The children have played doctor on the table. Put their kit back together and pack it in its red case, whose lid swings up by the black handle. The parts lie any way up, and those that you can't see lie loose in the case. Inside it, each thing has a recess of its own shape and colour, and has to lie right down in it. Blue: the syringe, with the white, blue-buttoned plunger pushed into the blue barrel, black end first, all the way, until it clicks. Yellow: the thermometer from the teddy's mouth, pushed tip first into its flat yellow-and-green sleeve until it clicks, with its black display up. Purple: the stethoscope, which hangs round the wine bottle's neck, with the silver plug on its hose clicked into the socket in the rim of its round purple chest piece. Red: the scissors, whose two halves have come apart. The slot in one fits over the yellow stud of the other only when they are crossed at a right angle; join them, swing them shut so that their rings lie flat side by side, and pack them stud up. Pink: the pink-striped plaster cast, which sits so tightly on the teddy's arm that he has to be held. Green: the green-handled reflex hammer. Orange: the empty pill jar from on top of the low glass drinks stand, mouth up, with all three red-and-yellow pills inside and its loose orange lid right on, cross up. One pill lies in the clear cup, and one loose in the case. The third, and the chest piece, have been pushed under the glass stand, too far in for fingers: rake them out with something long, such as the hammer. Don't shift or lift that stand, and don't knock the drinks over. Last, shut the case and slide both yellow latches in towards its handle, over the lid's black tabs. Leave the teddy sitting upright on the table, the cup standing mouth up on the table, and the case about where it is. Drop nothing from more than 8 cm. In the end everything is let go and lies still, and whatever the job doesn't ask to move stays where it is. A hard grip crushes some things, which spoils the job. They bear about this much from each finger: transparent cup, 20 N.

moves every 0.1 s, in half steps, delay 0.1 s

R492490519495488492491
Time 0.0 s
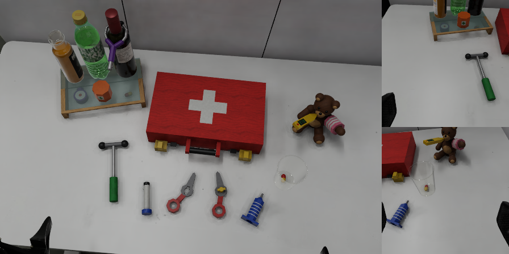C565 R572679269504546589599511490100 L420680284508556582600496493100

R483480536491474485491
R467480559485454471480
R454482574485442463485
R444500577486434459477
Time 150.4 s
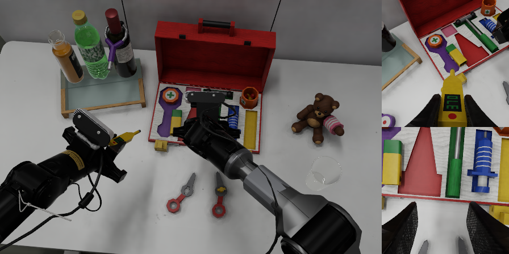C565 R506709344503588548600499497044 L460681324539570560579508439020

R416564547504506500500 L393514445480480522490
R429560538504506500500 L411522445481482518490
R450546526504504498500 L438526453485488513490
R466534519 L455524462487492511490
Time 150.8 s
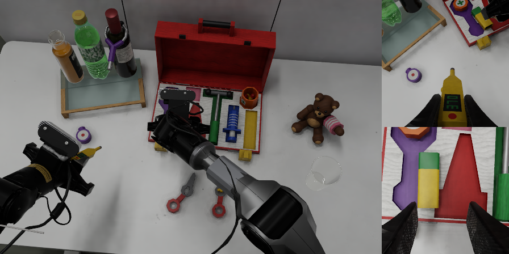C565 R491720351503587549600500495044 L443683315524578557584512447020

R483518512 L474516478493496507490
R495506506 L485508491494498505490
L492504497
L494502499
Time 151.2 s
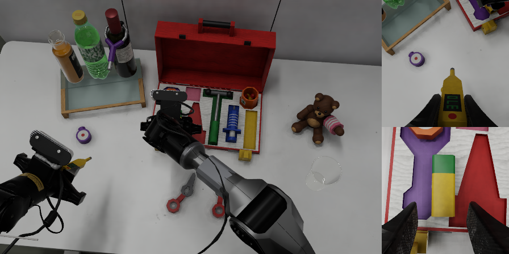C565 R488723353503587550600499495044 L439685311521581555585513449020

hold
hold
hold
hold
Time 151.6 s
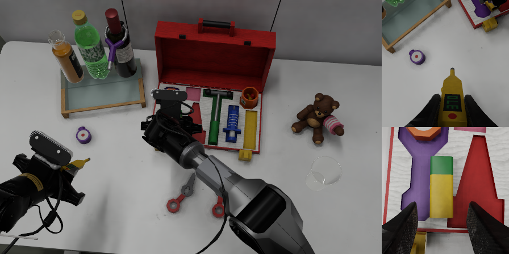C565 R488723354505586550600498494044 L438685311520582554585513449020

hold
hold
L500498504
R501516508500502502500 L500496504
R503528514 L502496502
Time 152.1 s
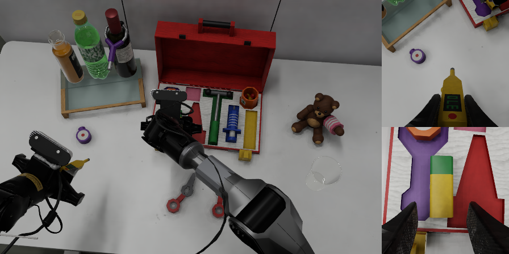C565 R488723353505586550600498494044 L438685311520582554585513449020

R504534520498502502500
R502528520
R504520522
R504516520
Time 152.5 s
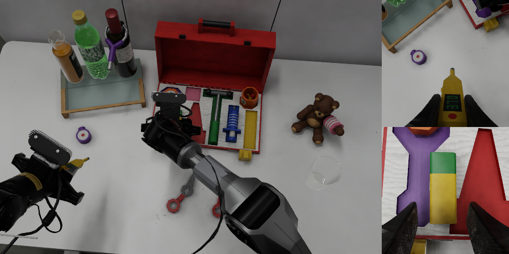C565 R488728355506587549600497493044 L438685311520582554585513449020

R502516518
R501516516
R501512514
R501510514
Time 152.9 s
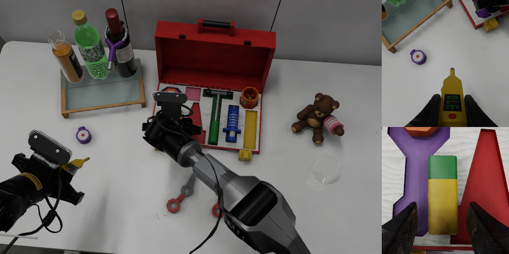C565 R488731356506587549600498493044 L438685311520582554585513449020

R501510516
R501508514
R503504510
R503502508
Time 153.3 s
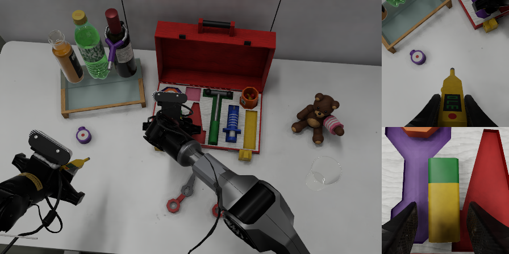C565 R488732357506587549600498492044 L438685311520582554585513449020

R503500508
R503500508
R503500508
R503500506498498502460
R500500502498498502460
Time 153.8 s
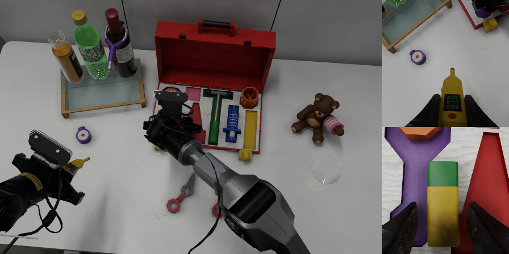C565 R488732358505587549600498493037 L438685311520582554585513449020

R498500500500500502470
R498500500500500502474
R500500498500500500474
R502500498500500500474
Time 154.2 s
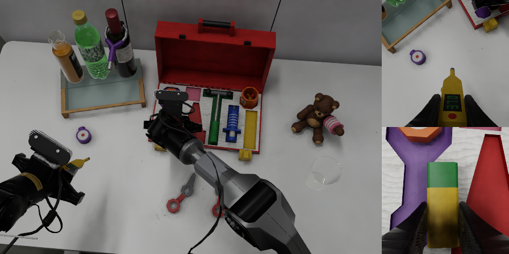C565 R488732359504587549600499494026 L438685311520582554585513449020

hold
hold
hold
hold
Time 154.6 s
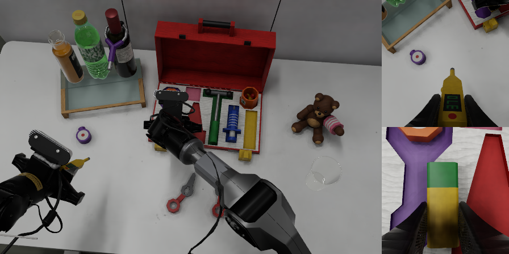C565 R488733359504587549600499494026 L438685311520582554585513449020

R502482498 L523494512504510502490
R502466498 L546486526506522501490
R519454490493510507490 L581482531508538503490
R535444487485518515490 L605484533512550505490
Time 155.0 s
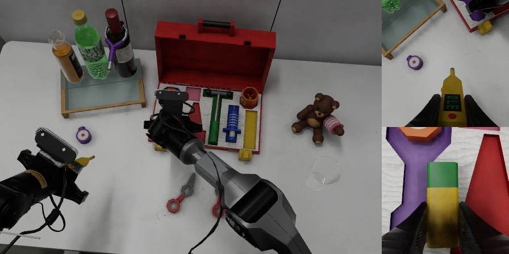C565 R488731358504587549600500493026 L442683313523581553581515443020

R560450477476534528490 L624488521512556505490
R579464467467544537490 L630490513514556505490
R585474457464552543490 L629492509514554503490
R578474451466556547490 L629490509514550503490
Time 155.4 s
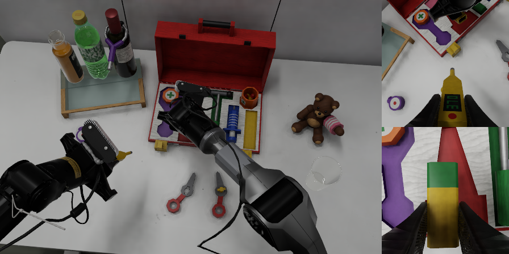C565 R499724354498593536596511474026 L462683316536581547560519422020

R568468450470556549490 L628490513514546501490
R558464449472558549490 L630490515512540501490
R552460449474558548490 L628494517512536499490
R550458450474560548490 L628498517510532499490
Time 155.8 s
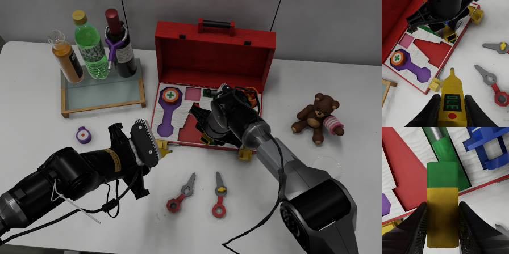C565 R512719345484596521578526442026 L483682317545579542537525411020

R546456450476562548490 L626504519510528499490
R542456452476562548490 L626508519508526497490
R535460459482556542490 L594514518506516497490
R527464466483548536490 L560516517506510497490
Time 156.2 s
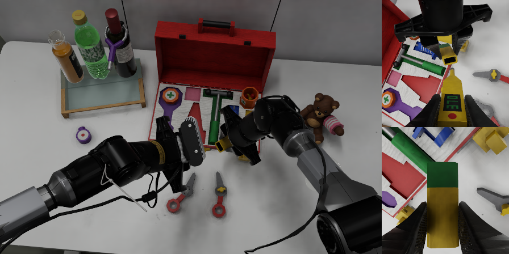C565 R521713336467593516546531416026 L503684320551578537523529407020

R516472477488538527490 L533514511504504496490
R511478485492528521490 L521510510
R503484494497518514490 L515504509
R500490500499508508490 L510500505
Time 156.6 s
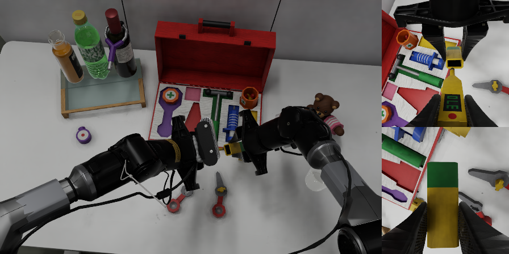C565 R525710332458589517523529407026 L508687322552578536521529407020

R498492502 L506496503
R498494502 L506496503
R496494502 L506496503
R496494502 L506496503
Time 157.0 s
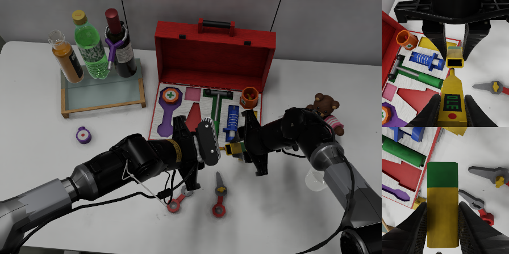C565 R525709332456588518521529407026 L508687322552578536521530407020

R498494502 L504496502
R498494502
R498496502
R498496502
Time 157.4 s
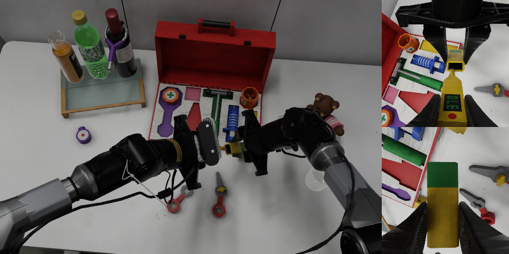C565 R525709332456588518520529407026 L509687322553577537520531407020

hold
hold
hold
hold
hold
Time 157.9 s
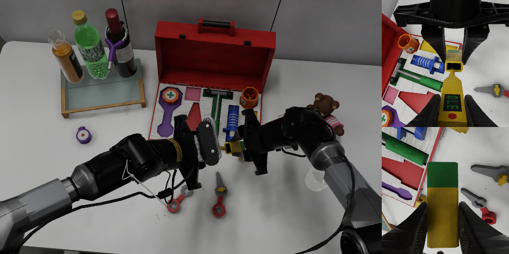C565 R525708332456588519520530407026 L509687322553576537520530407020

hold
L502502500
L504502500
L506502499
L508502499
L508504501
L508506505
L508508505
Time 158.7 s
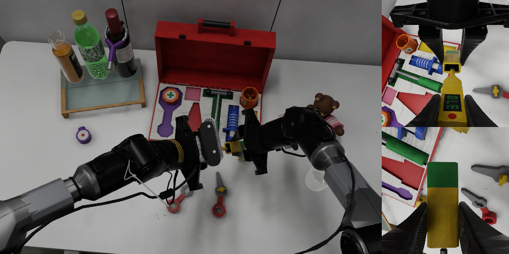C565 R525708332456588519520530407026 L510687322553577536520530407020

L511508507
L511508507
L511510507
L513512509
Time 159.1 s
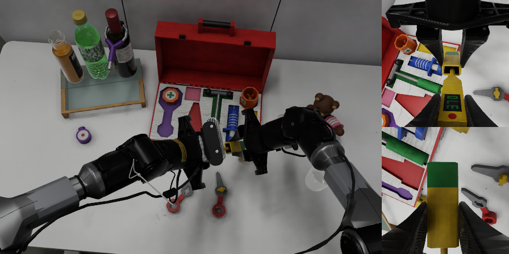C565 R525708332456588519520530407026 L511689323553577536520530407020

L515514511
L515516511
L515518511
L515518511
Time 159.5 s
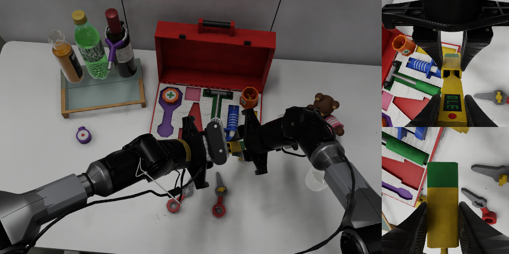C565 R525708332456588519520530407026 L513692324553577536520530407020

L517516513
L517516513
L515516513
L515518513
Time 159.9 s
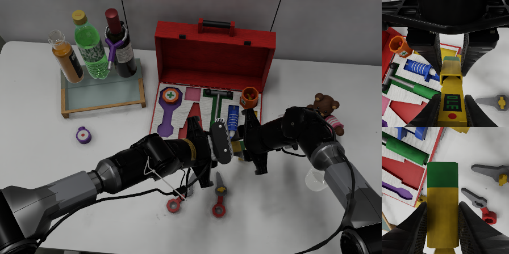C565 R525708332456588519520530407026 L516695326553577536520530407020

L517518513
L515516511
L511514509
L511512507
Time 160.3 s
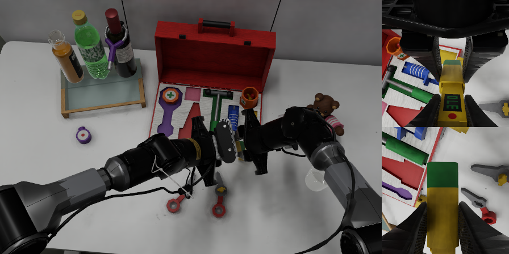C565 R525708332456588519520530407026 L518698327553577536520530407020

L509510507
L509510507
L511512507
L509510507
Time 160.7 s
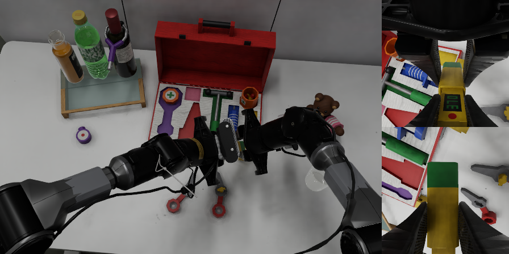C565 R525708332456588519520530407026 L519700328553577536520530407020

L506506505
L502504504
L502502502
L502502502
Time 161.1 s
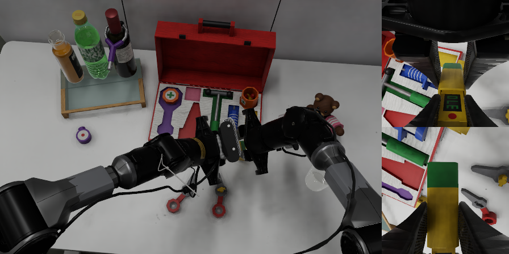C565 R525708332456588519520530407026 L520701329553577536520530407020

L500504502
hold
hold
hold
hold
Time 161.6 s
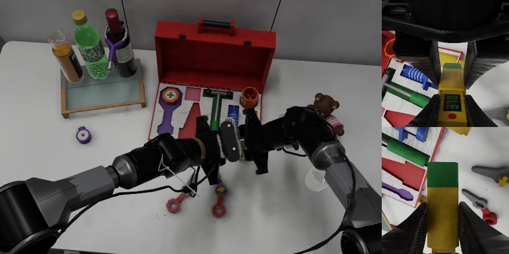C565 R525708333456588519520530407026 L520701329553576536521530407020

L500502500500500500514
L500502500500500500511
L500502500500500500509
hold
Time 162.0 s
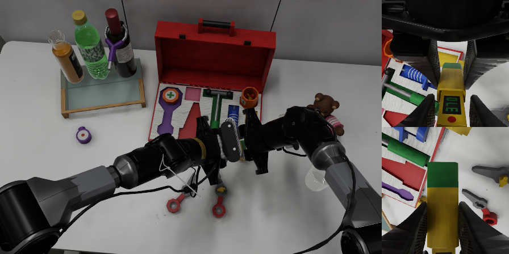C565 R525708333456588519519530407026 L520701329553577536520530407030

L498496498
L498496498
L498496498
hold
L492492495
L485486489498500500500
L476472482
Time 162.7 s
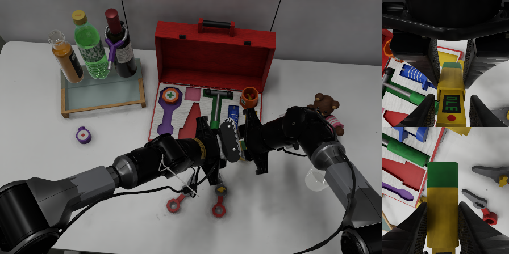C565 R525708333456588519520530407026 L520701329553576536521530407030

L470466479
R507500509509490489490 L474478482
R514500521516480481490 L483492487
R530508540527466464490 L489506491496502504500
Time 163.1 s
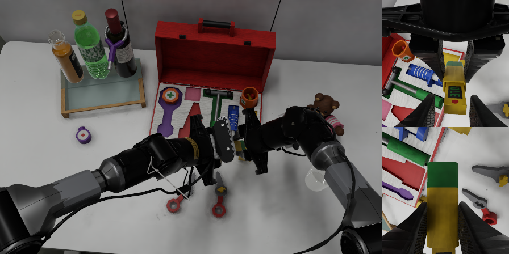C565 R525708333457588520522531408026 L517695327554575537521531407030

R543518553534456453490 L491510493496502504500
R551534558533452445490 L491508493
R554542564535450441490 L492506495
R550548566533448441490 L494504497
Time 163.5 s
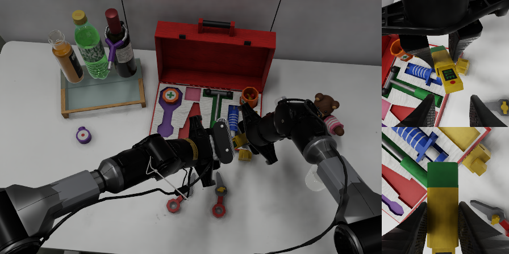C565 R531710339473593526550536422026 L517695326554576536520530407030

R546548566533444441490 L496504498
R538546567529442443490
R532544565529440445490
R520536567528438447490
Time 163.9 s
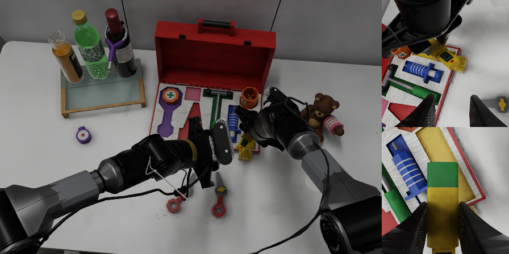C565 R537718348493594535581526447026 L516696326553577536520530407030

R512532565528436447490
R505532558522444456490
R500536550519452464490
R499534534512470479490
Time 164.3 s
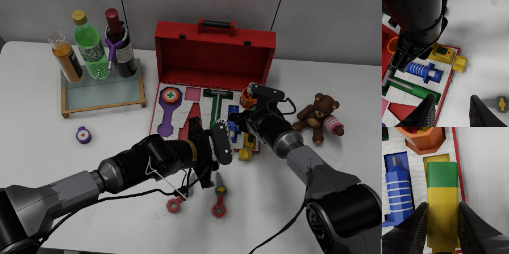C565 R540725356504589545597507477026 L516696326553577536519530407030

R498534522507482489490
R497526510504492496490
R499522506
R500516502
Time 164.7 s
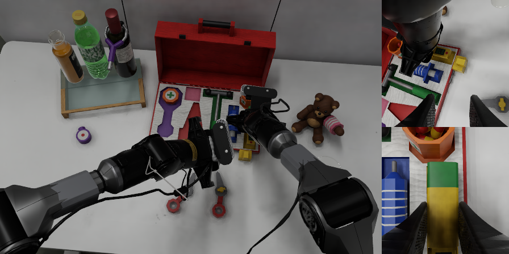C565 R539729359506587549599501487026 L516696326553577536519530407030

R500512502
R500510500
R500510500
R500510500
R500510500
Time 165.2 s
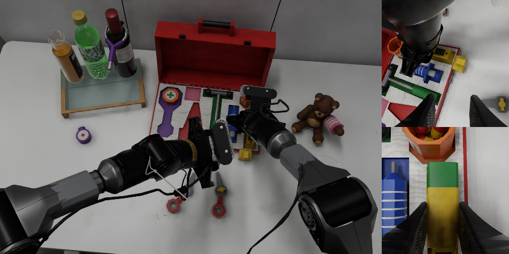C565 R539729360506587549599501487026 L516696326553577536519530407030

R500510500
R500506500
hold
hold
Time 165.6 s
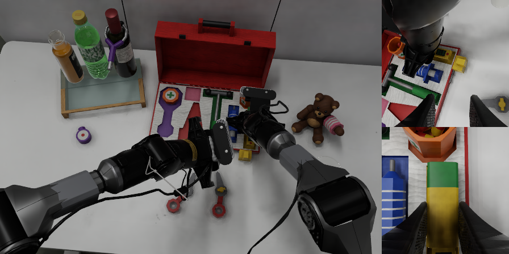C565 R539730360506587549599500488026 L516696326553577536519530407030

hold
R500506500
R500512500502500498490
R498516500
R498516500
R498510500
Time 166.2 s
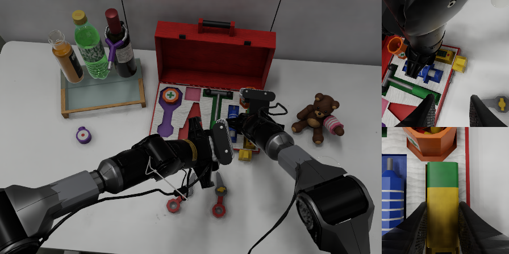C565 R539732360506586550599500488026 L516696326553577536519530407030

R500504500
R500500500
hold
R500500500502500500516
R500500500502500500516
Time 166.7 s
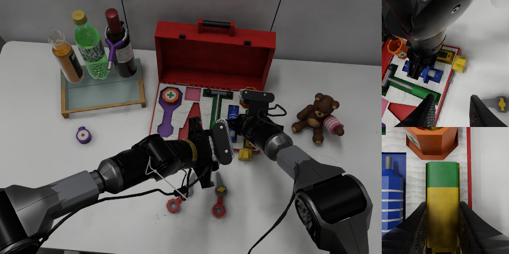C565 R539733360506586550599500488026 L516696326553577536519530407030

R500500500502500500513
hold
hold
hold
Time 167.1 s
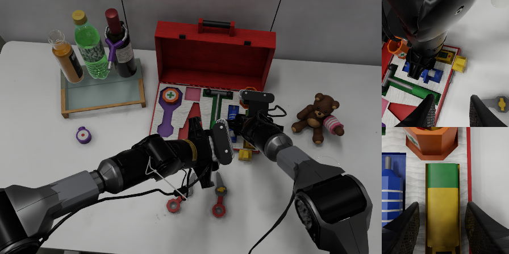C565 R539733360507586551599500488040 L516696326553577536519530407030

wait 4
R500490500
R500482500
R500474500
R500470500
R500458500
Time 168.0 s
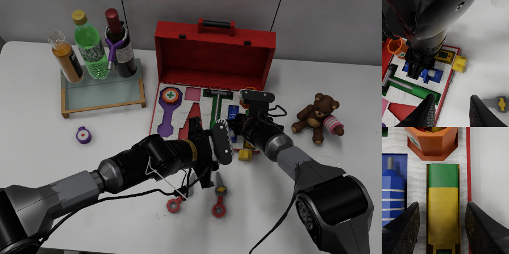C565 R539732359506586551599500488040 L516696326553577536519530407030

R500444502
R481444514500490502500 L476494502498494500500
R460452524500480504500 L450488502496488500500
R429464532501462506509 L414482501494478499500
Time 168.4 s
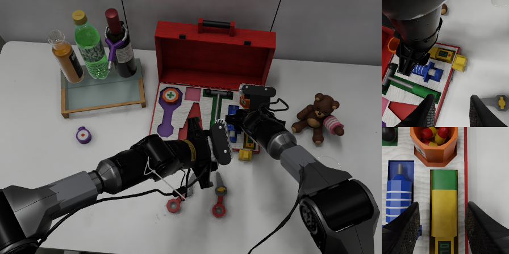C565 R538725360505586551600500490040 L514695325553577536521529407030

R407472536501450508509 L390478502492472499500
R391490536501440508511 L377480499490468499500
R384502532503436508507 L373480497490466499500
R382510532507436507509 L373484493490464497500
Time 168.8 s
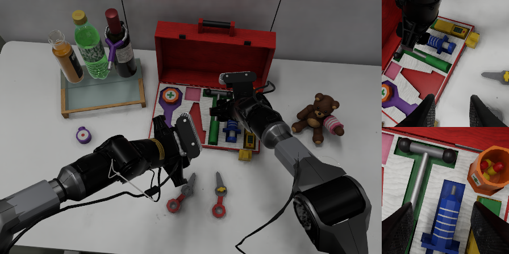C565 R524721366487585551598505517053 L497691325548578540535525410030

R382514532513434509506 L373484491490462497500
R383512536519436510506 L373486489490460495500
R383510538525436512500 L375486489490458495500
R397500535529444512500 L374486487491454493500
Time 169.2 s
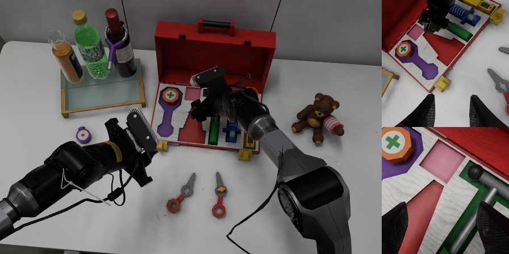C565 R505725371465581547585507552062 L475687324541578547555520419030

R410494532529452510500 L374486485489450491500
R434488526525466508500 L374486481489444489500
R450484522521474506500 L374488479489440489500
R471486517514486505500 L375494475487434487500
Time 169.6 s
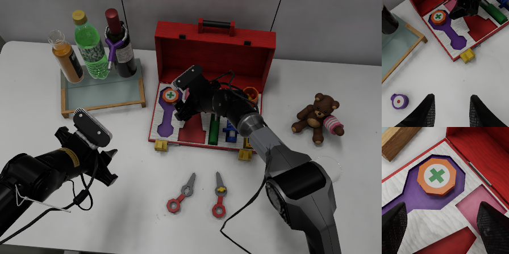C565 R492726374450574546569502572062 L454684322531578554577513437030

R485488513508494503500 L373498471487432487500
R491490509504498504500 L389506469489438487500
R493492509 L405514470489444489500
R495492506 L433516474491458491500
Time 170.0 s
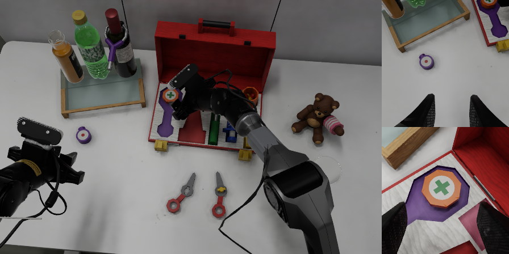C565 R490725375447571546566500575062 L434683318515580558595504469030

R495494506 L452516478491466493500
R496494504 L475512488494480497500
R498496504 L488508495496490498500
L494504499
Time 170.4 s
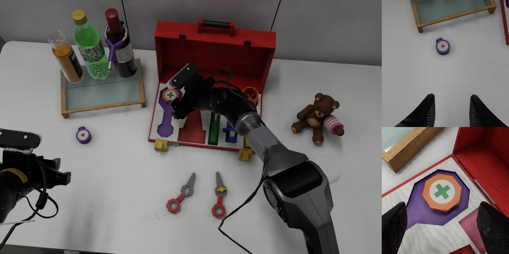C565 R489724376446571546566500575062 L427684314509581558599499486030

L494504499
L496502498
L496502498
hold
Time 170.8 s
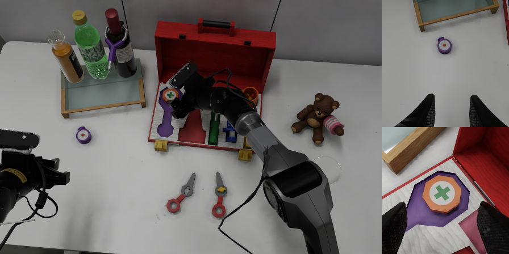C565 R489724376446570546566500576062 L426685314508581557599499487030

hold
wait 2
R491510509498514500500
R483520516496526500500
R483520512496524500500
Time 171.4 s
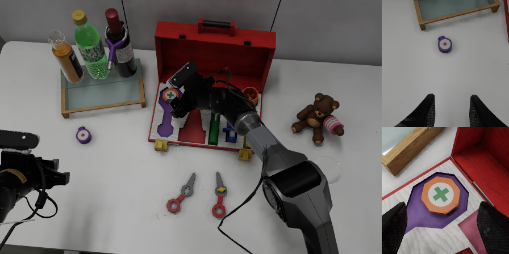C565 R489725377448570548568501573062 L426685314508582557599499488030

R483522508496520498500
R483518510496516498500
R485516513498514500500
R489516509498508498500
